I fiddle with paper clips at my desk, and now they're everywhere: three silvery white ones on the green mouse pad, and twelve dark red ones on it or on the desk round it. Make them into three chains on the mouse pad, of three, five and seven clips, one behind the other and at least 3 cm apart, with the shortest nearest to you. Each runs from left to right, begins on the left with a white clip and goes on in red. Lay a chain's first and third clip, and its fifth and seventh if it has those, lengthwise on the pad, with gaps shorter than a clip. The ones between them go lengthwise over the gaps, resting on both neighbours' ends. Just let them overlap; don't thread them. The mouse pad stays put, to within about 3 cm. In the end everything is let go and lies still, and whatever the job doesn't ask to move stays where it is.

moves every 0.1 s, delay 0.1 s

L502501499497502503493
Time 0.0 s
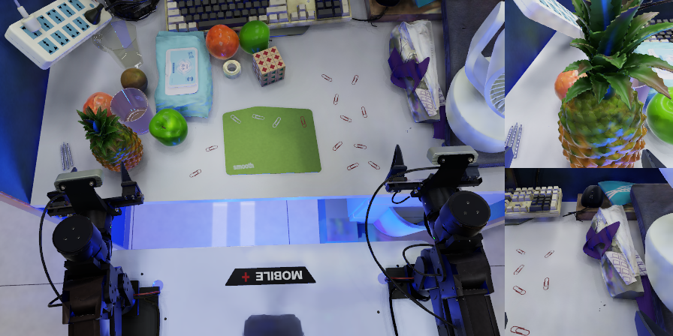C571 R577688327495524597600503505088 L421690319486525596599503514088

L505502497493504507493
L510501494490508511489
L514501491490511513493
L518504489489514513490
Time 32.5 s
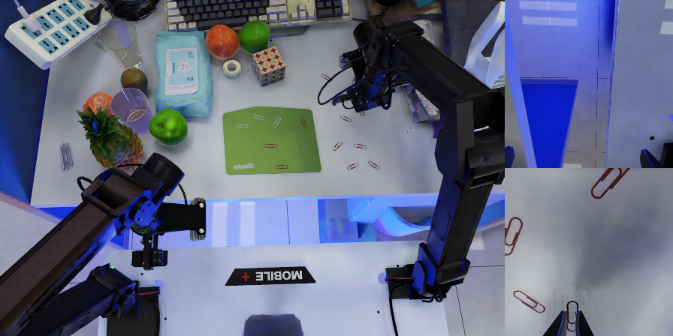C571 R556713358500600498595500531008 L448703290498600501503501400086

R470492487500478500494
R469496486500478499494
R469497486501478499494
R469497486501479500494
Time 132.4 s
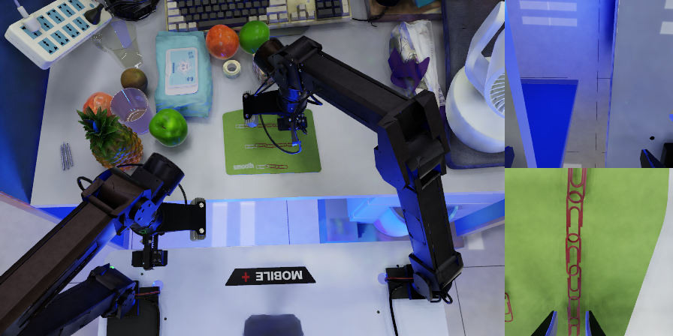C571 R516715352502600499495501600020 L448703290498600501503501400087

R512485493
R521490487
R527496484
R530498484500500500510
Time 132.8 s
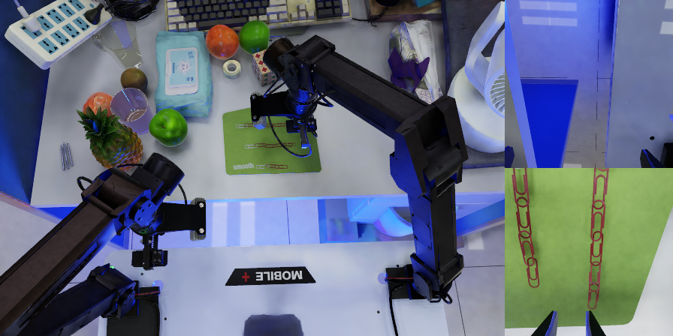C571 R522710347502600498496502600020 L448703290498600501503501400087

R528497484501500501510
R529494484501500501515
R529492483501500501511
R526492485501500501516
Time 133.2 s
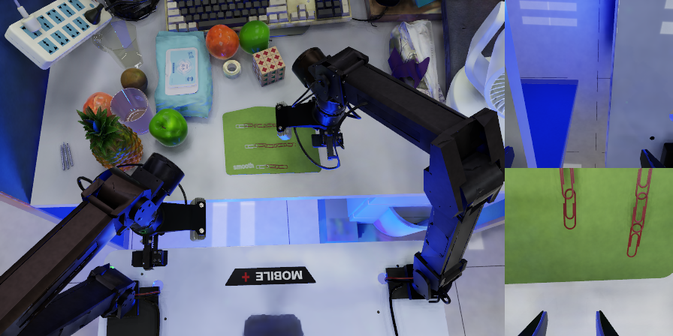C571 R534708340502600498497502600036 L448703290498600501503501400087

R524494485500499501511
R520495488500499501515
R517496489500500501510
R513497491500500501515
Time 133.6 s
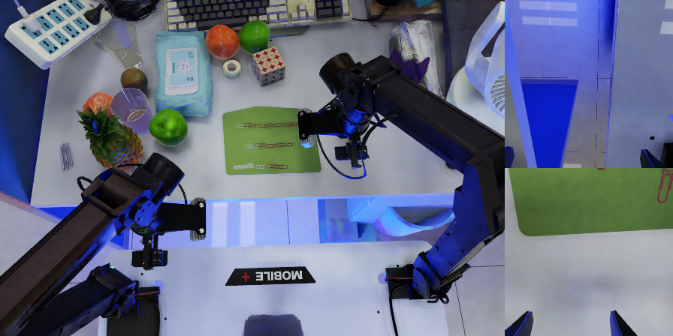C571 R543705335502600499498501600056 L448703290498600501503501400087

R511498492499500500511
R509499494499499500516
R508499494499499500511
R507499495499499501515
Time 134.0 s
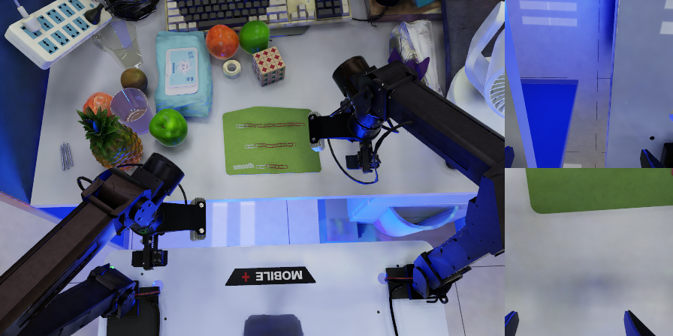C571 R548703333502600500499500600075 L448703290498600501503501400087

R506500495499499501510
R505500495499499501506
R504500495
R505500496
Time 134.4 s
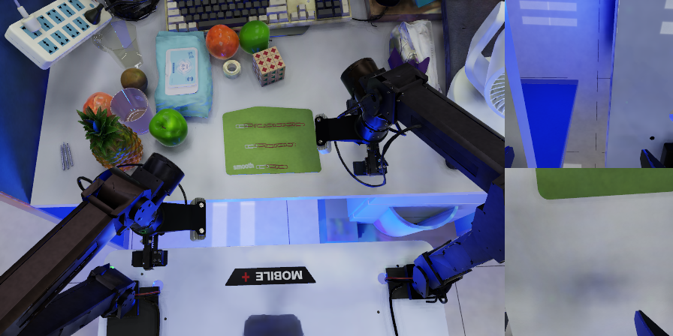C571 R550703331502600500499500600088 L448703290498600501503501400087

R505500496
R503500497
R500501498
R499502498
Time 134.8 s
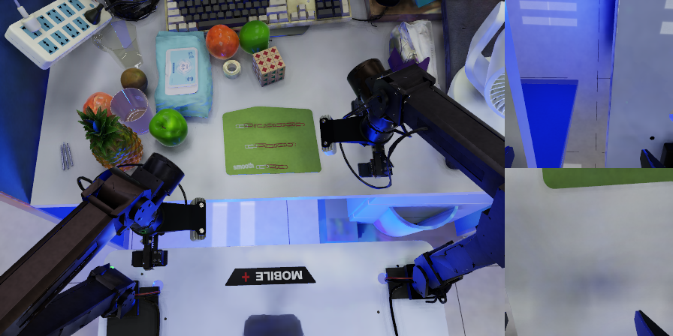C571 R552702330502600500499500600088 L448703290498600501503501400087

R499502499
R498502499
R498502499
hold
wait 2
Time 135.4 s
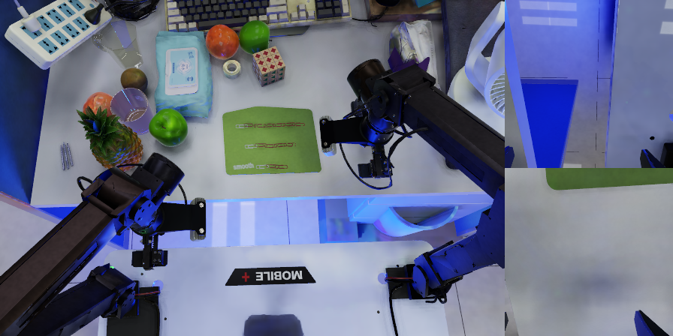C571 R552702330501600499498501600088 L448703290498600501503501400087

hold
hold
hold
hold
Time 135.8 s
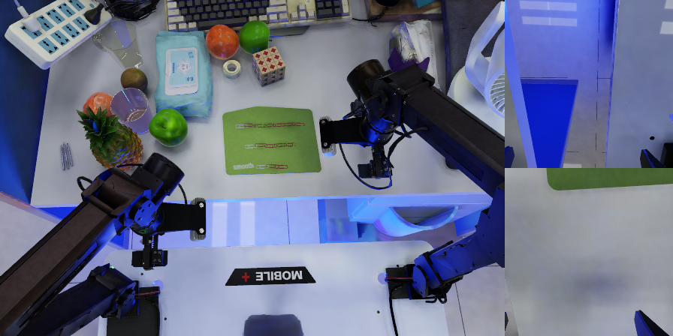C571 R552702330501600499498501600088 L448703290498600501503501400087

hold
hold
hold
hold
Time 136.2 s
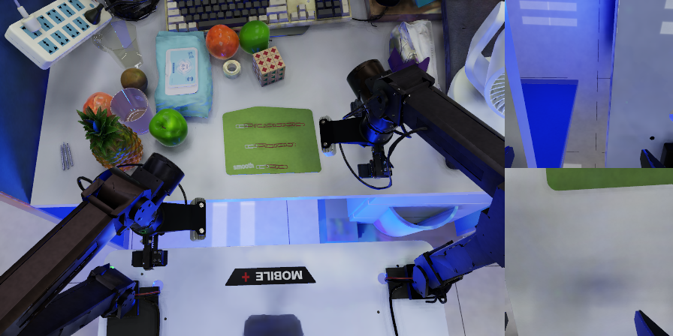C571 R552702330501600499498501600088 L448703290498600501503501400087

hold
hold
hold
hold
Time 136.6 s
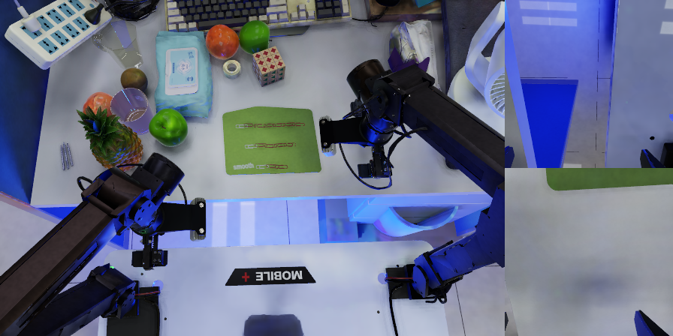C571 R552702330501600499498501600088 L448703290498600501503501400087

done
